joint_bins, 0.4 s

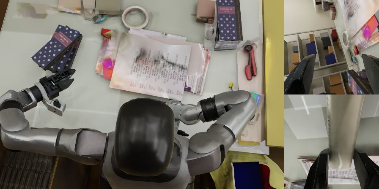R joints -70 -44 103 -33 -51 27 71, 202 -71 44, 33 -3 -94, 9 100 0, 30. L joints -5 93 -35 25 53 -47 61, 237 254 156, 66 -71 -26, -10 26 -96, 62. Camera -145 -7 1166, 32 4 -95, 11 -99 0

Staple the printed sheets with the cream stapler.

129 129 130 126 124 131 131 176 128 128 128 128 128 128 128 195
